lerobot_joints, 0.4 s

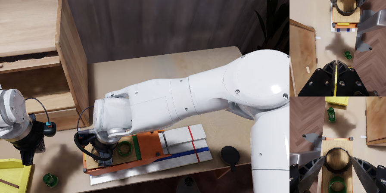R joints 13 -76 -29 -100 81 43 16, 341 95 125, -2 31 -95, 100 8 1, 70. L joints -51 -43 73 -112 -51 30 -46, 356 274 169, 0 0 -100, -100 -8 0, 0. Camera 88 -12 817, 54 -8 -84, -14 -99 0
{"right_j1.pos": 12.8, "right_j2.pos": -76.4, "right_j3.pos": -29.4, "right_j4.pos": -99.9, "right_j5.pos": 80.8, "right_j6.pos": 42.6, "right_j7.pos": 15.8, "right_grip.pos": 81, "left_j1.pos": -51.1, "left_j2.pos": -43.5, "left_j3.pos": 73.0, "left_j4.pos": -112.2, "left_j5.pos": -50.7, "left_j6.pos": 30.0, "left_j7.pos": -46.1, "left_grip.pos": 0}

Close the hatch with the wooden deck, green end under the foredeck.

{"right_j1.pos": 14.9, "right_j2.pos": -76.1, "right_j3.pos": -32.1, "right_j4.pos": -100.8, "right_j5.pos": 82.0, "right_j6.pos": 40.3, "right_j7.pos": 16.0, "right_grip.pos": 34, "left_j1.pos": -51.1, "left_j2.pos": -43.5, "left_j3.pos": 73.0, "left_j4.pos": -112.2, "left_j5.pos": -50.7, "left_j6.pos": 30.0, "left_j7.pos": -46.1, "left_grip.pos": 0}
